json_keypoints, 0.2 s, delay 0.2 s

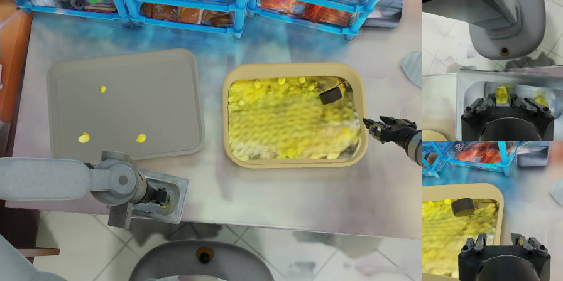R 492 -397 103, 50 31 -81, 23 -95 -22, 46. L 259 107 32, -4 -28 -96, 8 96 -28, 24. Camera 154 -21 1353, 20 1 -98, 7 -100 0
{"right": {"points": [432.1, -433.9, 199.9, 484.5, -365.7, 110.0, 499.4, -428.1, 95.4]}, "left": {"points": [264.3, 139.9, 147.5, 260.9, 127.5, 26.2, 257.3, 85.9, 38.4]}}

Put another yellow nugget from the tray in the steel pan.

{"right": {"points": [432.0, -434.0, 199.8, 484.4, -365.6, 110.0, 499.4, -428.4, 95.3]}, "left": {"points": [264.8, 141.3, 152.3, 262.5, 138.9, 28.0, 257.3, 77.1, 46.1]}}
